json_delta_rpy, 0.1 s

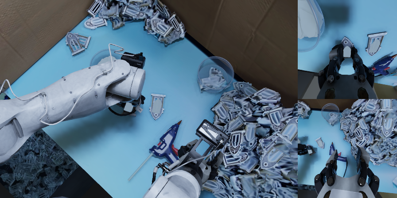R 379 -106 171, 69 -20 -70, -27 -96 0, 59. L 472 149 21, 11 1 -99, 11 -99 0, 22. Camera 202 -20 1022, 28 11 -95, 37 -93 0

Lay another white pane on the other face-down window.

{"right": {"grip": 0.50}, "left": {"position": {"x": 0.0, "y": 0.3, "z": 1.4}, "rotation": {"roll": 0.0, "pitch": -0.1, "yaw": 0.0}, "grip": 0.31}}
